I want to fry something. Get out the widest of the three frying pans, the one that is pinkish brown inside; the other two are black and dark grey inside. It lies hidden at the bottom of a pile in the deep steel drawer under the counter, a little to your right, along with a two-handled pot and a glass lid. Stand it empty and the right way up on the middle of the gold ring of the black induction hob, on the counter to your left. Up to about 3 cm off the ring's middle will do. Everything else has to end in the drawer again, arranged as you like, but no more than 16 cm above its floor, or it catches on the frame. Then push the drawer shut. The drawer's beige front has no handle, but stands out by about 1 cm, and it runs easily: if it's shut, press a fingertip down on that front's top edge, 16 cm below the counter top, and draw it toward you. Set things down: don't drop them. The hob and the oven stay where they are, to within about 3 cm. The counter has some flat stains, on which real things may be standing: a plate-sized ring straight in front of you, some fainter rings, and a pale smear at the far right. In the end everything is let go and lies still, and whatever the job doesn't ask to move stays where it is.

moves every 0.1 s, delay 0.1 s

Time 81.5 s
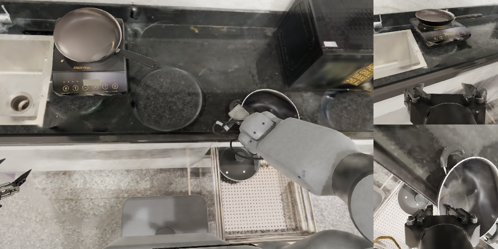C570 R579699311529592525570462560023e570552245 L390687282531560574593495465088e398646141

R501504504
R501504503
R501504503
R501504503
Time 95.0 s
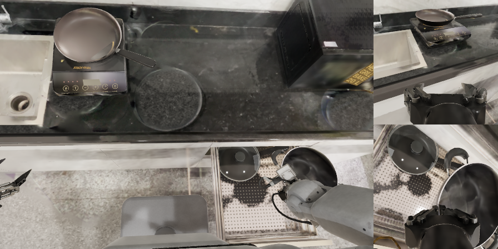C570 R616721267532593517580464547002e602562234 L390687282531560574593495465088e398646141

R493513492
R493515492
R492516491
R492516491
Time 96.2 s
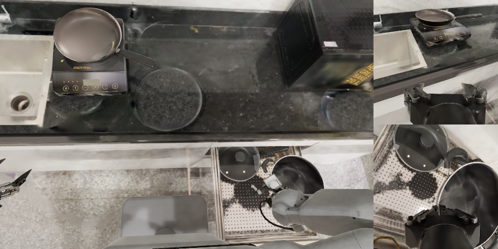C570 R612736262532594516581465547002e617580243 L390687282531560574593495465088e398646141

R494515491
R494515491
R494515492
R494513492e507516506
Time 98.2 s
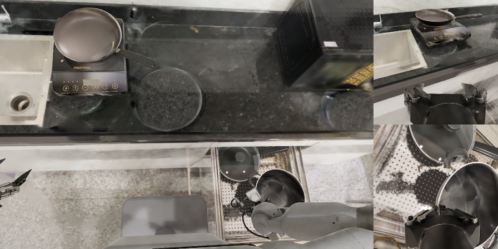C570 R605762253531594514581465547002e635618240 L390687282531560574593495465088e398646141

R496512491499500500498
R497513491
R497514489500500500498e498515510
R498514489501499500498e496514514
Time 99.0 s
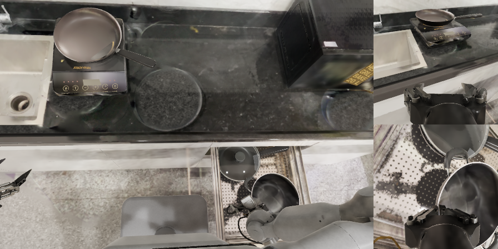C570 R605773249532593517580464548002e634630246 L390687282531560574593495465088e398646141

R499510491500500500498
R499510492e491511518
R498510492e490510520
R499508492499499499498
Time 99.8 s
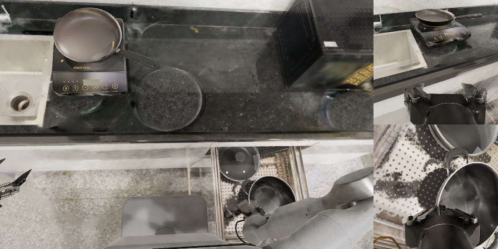C570 R605780246533593519578462549002e629638256 L390687282531560574593495465088e398646141

R499505494e488506519
R500504493499499500498
R501504491
R501505490
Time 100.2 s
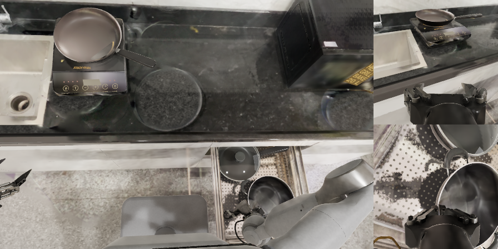C570 R604782246533592520578462550002e625640261 L390687282531560574593495465088e398646141

R500505492e490507513
R499505494e488507516
R500504493500500500498
R501504491
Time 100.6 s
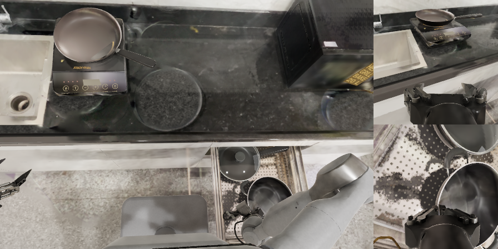C570 R604784246533592520578462550002e622642265 L390687282531560574593495465088e398646141

R501504491
R500504493e489506512
R500502494e490505512
R500501493
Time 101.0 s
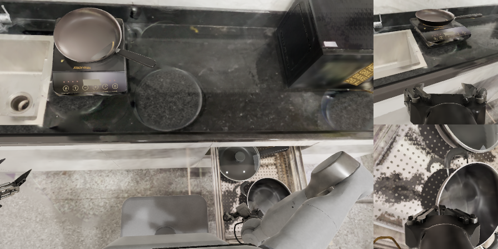C570 R605785245533592521578461549002e620645267 L390687282531560574593495465088e398646141

R500500493
R500500494
R500500494
R500500493
R500500494
R500500494
R500500495
R500500497
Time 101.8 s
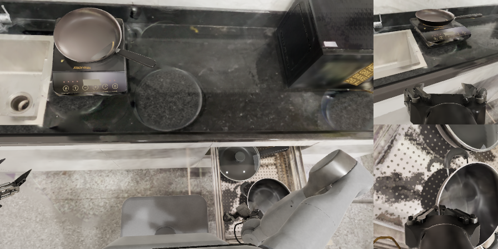C570 R605785244533592520578461549002e619645268 L390687282531560574593495465088e398646141

R500500498
hold
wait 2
R499500500500499500526
R499500500500499500526
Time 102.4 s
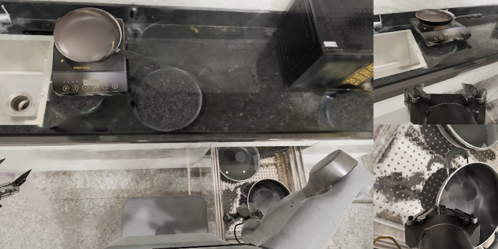C570 R605785244533592520578462549004e619645268 L390687282531560574593495465088e398646141

R499500501500500500522
R499500502500500500506
R499500502
R499500502
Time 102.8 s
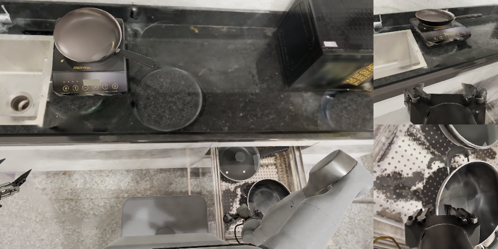C570 R605785243533592519578462550028e620644268 L390687282531560574593495465088e398646141

hold
R495489499
R492478496
R492462490500497500500
R494452486500494500500e503467500
R498448482499492500500e500462502
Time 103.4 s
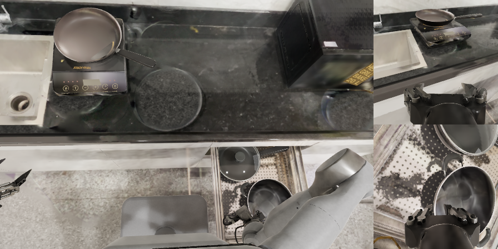C570 R602775242532592522576461552028e621638268 L390687282531560574593495465088e398646141

R503448481499490500500
R508452475499489500500
R510455468499488500500
R514461460499489500500
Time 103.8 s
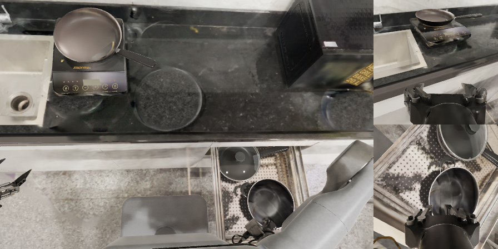C570 R603755235528592527567461563028e619625270 L390687282531560574593495465088e398646141

R516466455498490499500e510502488
R518469451498490499500e519504477
R517469453499490499500
R515482469498494498500
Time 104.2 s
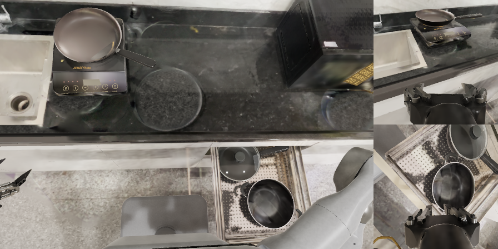C570 R607741220522592532556462573028e622625267 L390687282531560574593495465088e398646141

R508495486e505499493
R502500499e503495495
hold
hold
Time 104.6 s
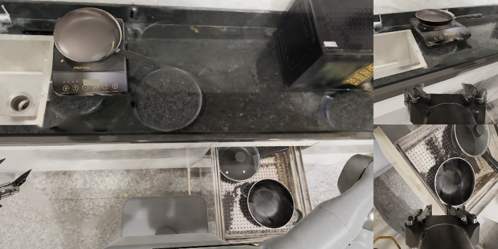C570 R610738214522593531553462576028e624626264 L390687282531560574593495465088e398646141

hold
R504502495500499500500
R507505490500498500500
R509506488500497500500e515492475
R509507489e516487472
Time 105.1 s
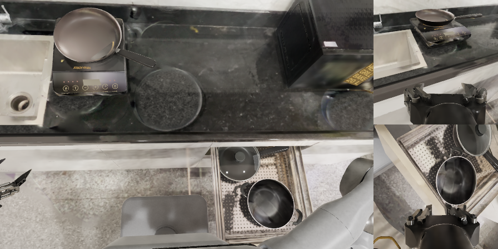C570 R611739212521593531552463577028e626627261 L390687282531560574593495465088e398646141

R510506490501498499500
R508506492
R508507492500498499500
R507509492500497500500e509493480
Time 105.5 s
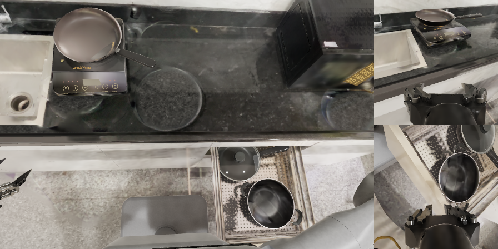C570 R614742208520592532549462578028e631624252 L390687282531560574593495465088e398646141

R507511492e510492477
R509510493501498499500
R507510494500497500500
R505512495
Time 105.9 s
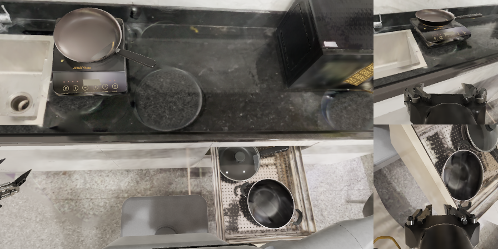C570 R617746204519593533546462580028e634623244 L390687282531560574593495465088e398646141

R503514499e506498482
R502515501e507498480
R502514502
R502514504
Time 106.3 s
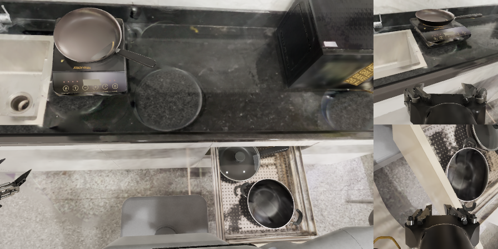C570 R618751203518593532546463581028e636623240 L390687282531560574593495465088e398646141

R501514507
R500514509
R500511507
R500506510
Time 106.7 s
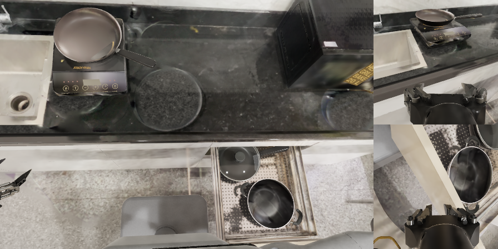C570 R618757206518593533546463581028e637623237 L390687282531560574593495465088e398646141

R501502514
R500501517
R498501516
R497500517501499500500
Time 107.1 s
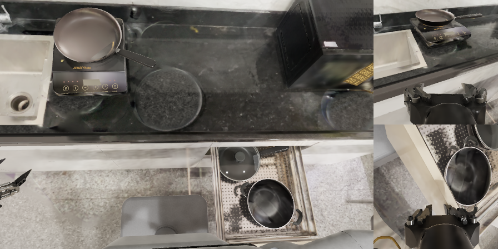C570 R618758209519593532546463581028e636622238 L390687282531560574593495465088e398646141

R497500522503498500500
R497500524503498500500
R497500523
R498500520502499500500
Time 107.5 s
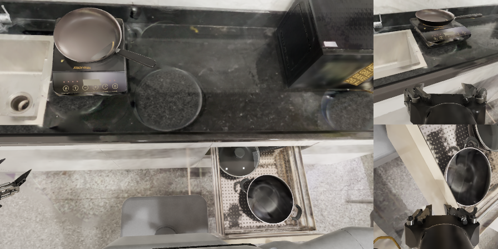C570 R618758215519593533544462581027e635620241 L390687282531560574593495465088e398646141

R498500519502498500500
R498500520502498500500
R497499521502498500500
R497499522503497500500
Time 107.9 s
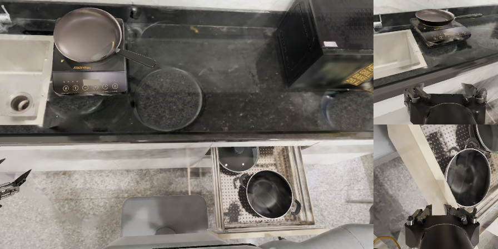C570 R618758220518592534542462582027e634618243 L390687282531560574593495465088e398646141

R497499522503497501500
R498500519502498501500
R498500519502498500500
R498500520502498500500
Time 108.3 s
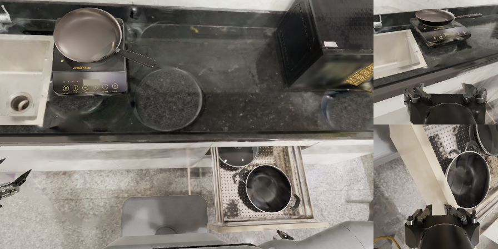C570 R617758226517592536540460583027e633616246 L390687282531560574593495465088e398646141

R498499521503497500500
R498499522503497500500e498493501
R498499522503497500500
R499499520502498500500
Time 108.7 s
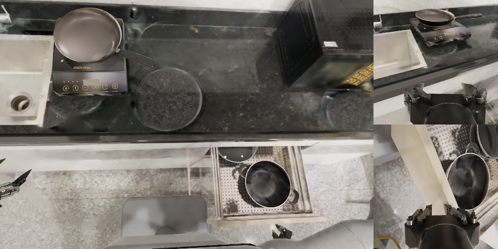C570 R617758232516591538537459583027e632614247 L390687282531560574593495465088e398646141

R499499519502498500500
R499499519502498500500
R499499520502497500500
R499500522503497499500
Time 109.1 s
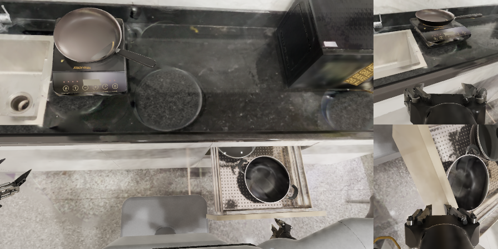C570 R617758238515591539535458584027e631612249 L390687282531560574593495465088e398646141

R499499523503497499500
R499499520503498500500
R499499519502498500500
R499500519502498500500
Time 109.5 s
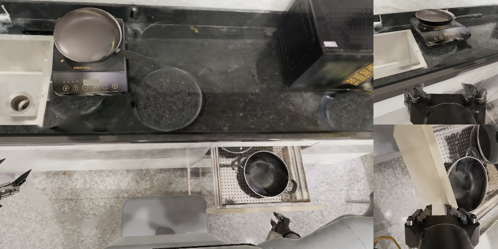C570 R616758244514590541532457584027e630611250 L390687282531560574593495465088e398646141

R499499521502497500500
R499499523503497500500
R499498523503497500500
R499498520503498500500
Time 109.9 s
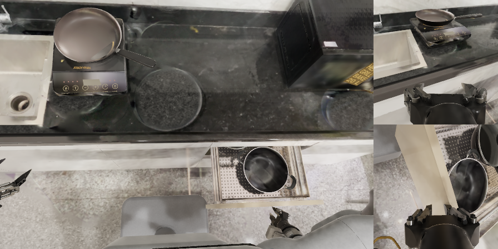C570 R616758250513590543529456585027e629609251 L390687282531560574593495465088e398646141

R500499519502498500500
R500500519502498499500
R500499521502497499500
R499498523503497500500
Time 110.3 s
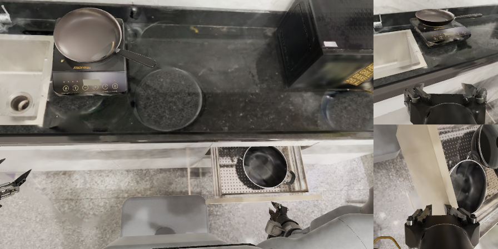C570 R616758254512589543527455585027e628608252 L390687282531560574593495465088e398646141

R499498523503497500500
R499498520503498500500
R499498520502498500500
R499499520502497500500
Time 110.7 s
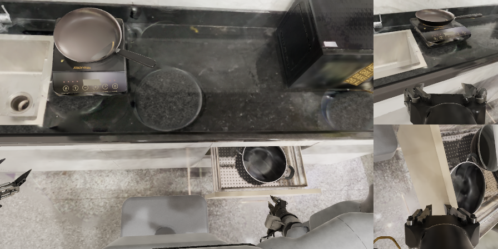C570 R615758261511588545524453585027e627607253 L390687282531560574593495465088e398646141

R500499521503497499500
R500498523503497499500
R499498522502497500500
R499498519
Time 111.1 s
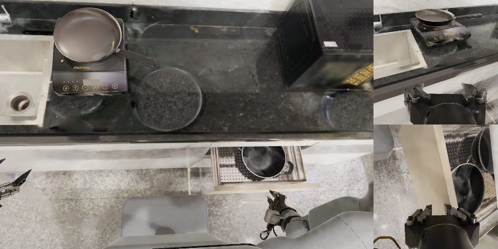C570 R615758266510588547521452585027e626606254 L390687282531560574593495465088e398646141

R499498519503498500500
R499498520503498500500
R499499522503497500500
R499498522502497500500
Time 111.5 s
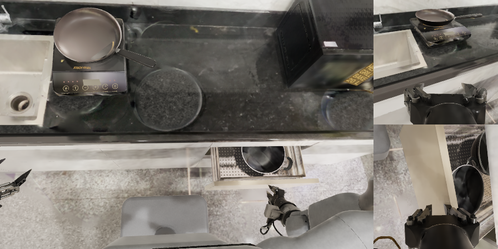C570 R615758272508587548518451585027e625605255 L390687282531560574593495465088e398646141

R499498522502497499500
R499498519502498499500
R499498519503498500500
R500498519502498500500
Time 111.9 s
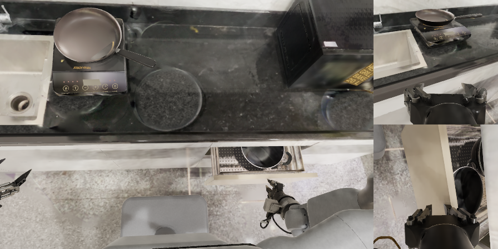C570 R615758278507586550516450585027e625605256 L390687282531560574593495465088e398646141

R500499520502497500500
R499498522503497500500
R499498522503497500500
R499498519502498500500
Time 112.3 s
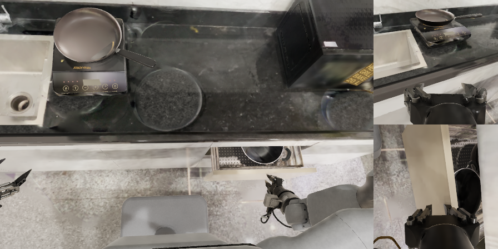C570 R614759284506586551513449585027e624605256 L390687282531560574593495465088e398646141

R499498519502498499500
R499498519502498499500
R499498521502497500500
R499498521502497500500
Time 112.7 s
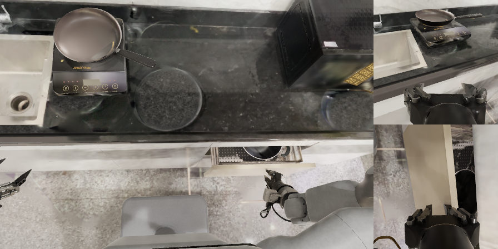C570 R614759290504585552510448585027e623605258 L390687282531560574593495465088e398646141

R500497522503497500500
R500497519503498500500
R500498519502498499500
R499498519502498499500
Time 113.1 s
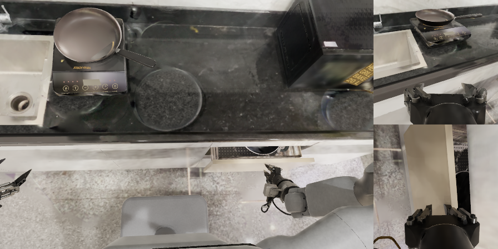C570 R614759296503584554507446584027e623605259 L390687282531560574593495465088e398646141

R499498520502497500500
R499498520502497500500
R500497519502498500500
R499497517502498500500
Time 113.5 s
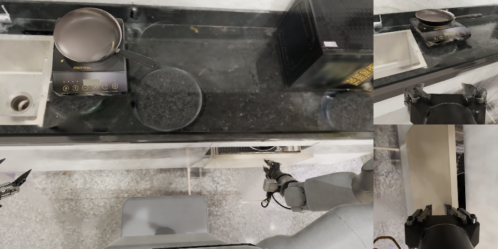C570 R614759300501584554505446584027e622605260 L390687282531560574593495465088e398646141

R499498515
R499498514502499499500
R500498513
R499498512502498500500
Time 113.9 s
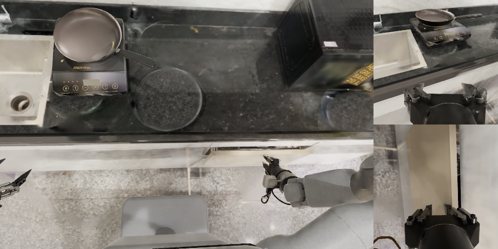C570 R613759304501583555504445583027e621605261 L390687282531560574593495465088e398646141

R499498512
R500497512
R500497511
R500497511502499500500
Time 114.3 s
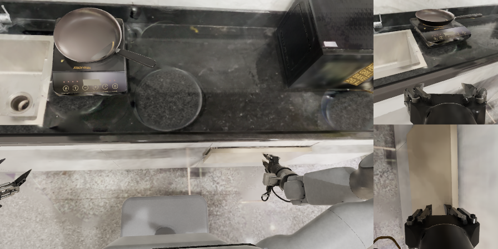C570 R613759307500583556502444583027e621605261 L390687282531560574593495465088e398646141

R499497511
R499497511
R499497511502499500500
R500498511
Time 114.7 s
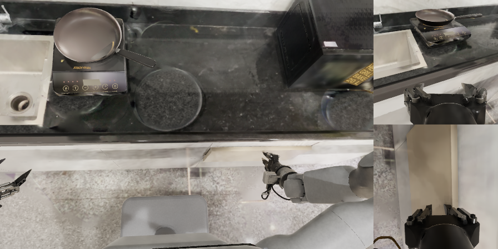C570 R613759309500583556502444583027e621606262 L390687282531560574593495465088e398646141

R500498511501499500500
R499497511501499499500
R499497511
R499497510502499500500
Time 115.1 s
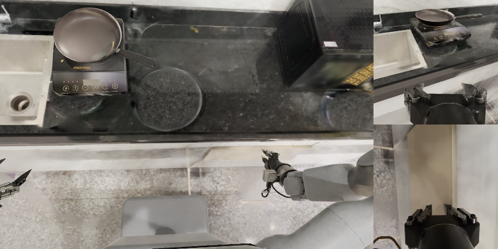C570 R613759311500582557500443582027e620606263 L390687282531560574593495465088e398646141

R499498509
R500498507
R500497506
R500496506
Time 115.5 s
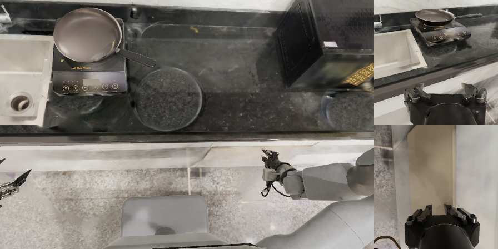C570 R613759312499582557500443582027e620605263 L390687282531560574593495465088e398646141

R500496506
R500497507
R500497506
R500497506
R500497506
R500491501
R500485495
R499476483
R499472472
R499471466
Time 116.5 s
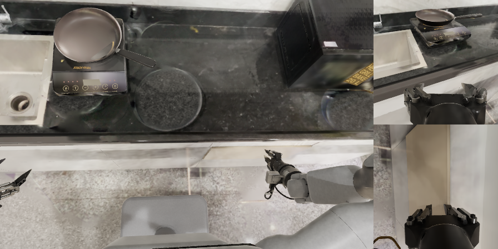C570 R614751309499581559499441581027e619600261 L390687282531560574593495465088e398646141

R499470466
R499482478
R499495490
R498500498
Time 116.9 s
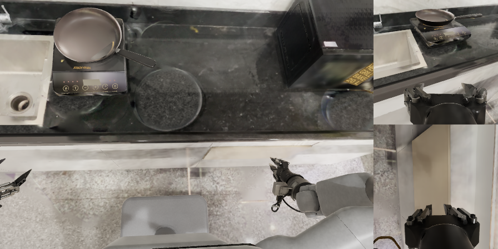C570 R614742299499581558500442581027e616590258 L390687282531560574593495465088e398646141

R499500498
hold
hold
hold
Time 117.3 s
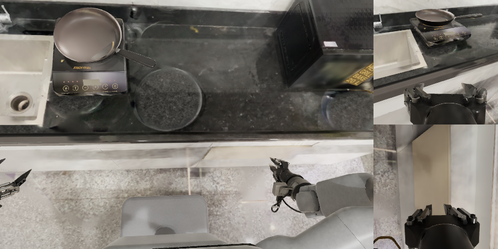C570 R614742299499581558500442581027e616590258 L390687282531560574593495465088e398646141

hold
hold
hold
hold
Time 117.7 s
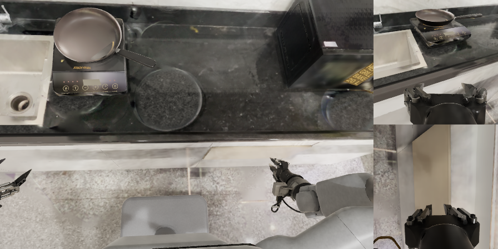C570 R614742299499581558500442581027e616590258 L390687282531560574593495465088e398646141

hold
hold
hold
hold
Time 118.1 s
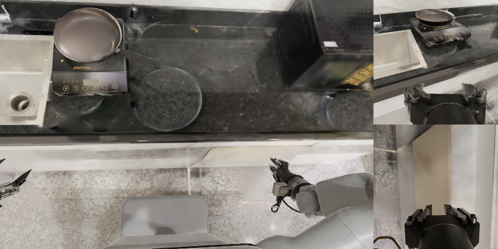C570 R614742299499581558500442581027e616590258 L390687282531560574593495465088e398646141

hold
hold
hold
hold
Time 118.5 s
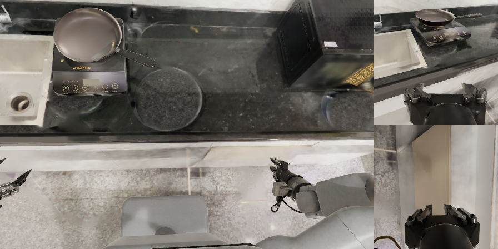C570 R614742299499581558500442581027e616590258 L390687282531560574593495465088e398646141

done
